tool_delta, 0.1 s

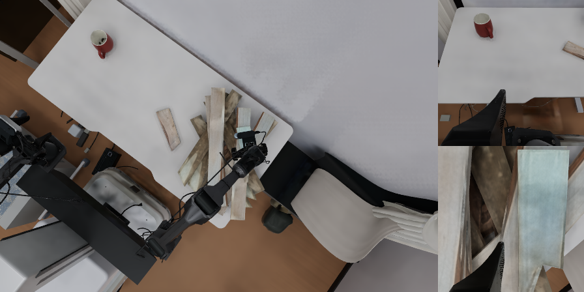R 126 1305 87, -2 99 15, 99 0 16, 99. L -675 1100 160, 46 68 57, 81 -5 -59, 100. Camera 1443, 0 100 8, 100 0 0

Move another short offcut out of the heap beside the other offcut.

R499502513500500500490 L500500500
